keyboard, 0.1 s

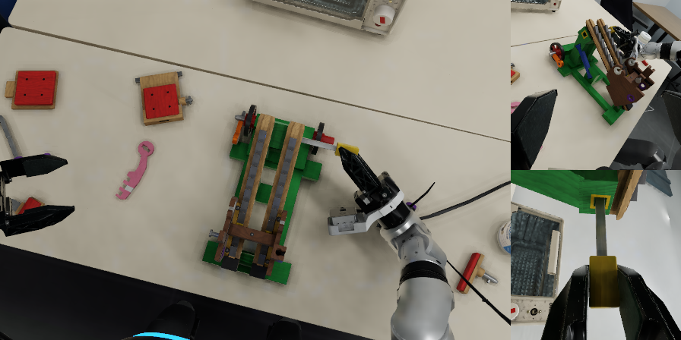R 132 690 213, -63 -28 72, -13 -88 -46, 18. L -242 590 139, 93 25 27, 36 -46 -81, 81. Camera 808, 0 97 26, 100 0 0

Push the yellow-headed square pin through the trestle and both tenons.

R> a2 w1 x18
